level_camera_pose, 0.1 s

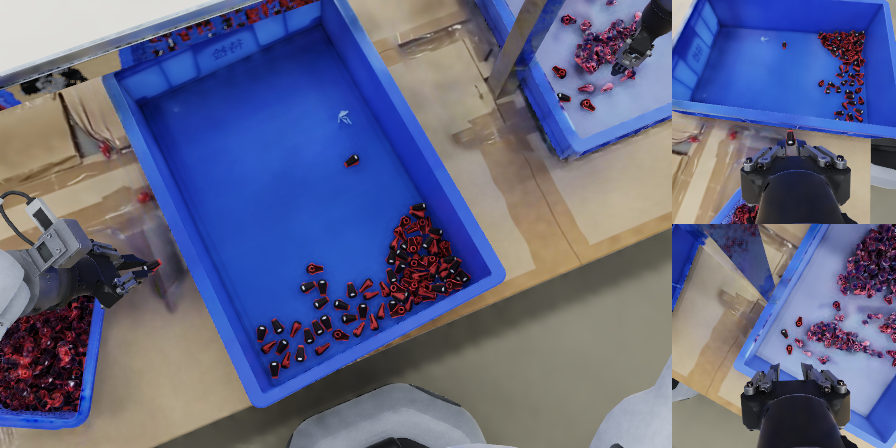R 448 964 518, 0 100 0, 58 0 82, 36. L -272 953 188, 35 91 25, 59 -1 -81, 16. Camera 1132, 0 97 26, 100 0 0
R612741379500600500558500582036 L432738297535591525559499419016

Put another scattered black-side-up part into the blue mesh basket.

R612741379500600500558500582037 L416740290535591523555500416000
